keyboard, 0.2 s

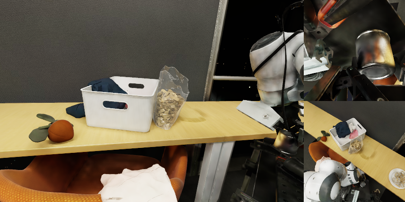R 469 239 428, 55 83 8, -13 -1 99, 58. Camera 292, 2 31 95, 100 -6 0

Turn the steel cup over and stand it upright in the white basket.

> a5 r23 w9 x40
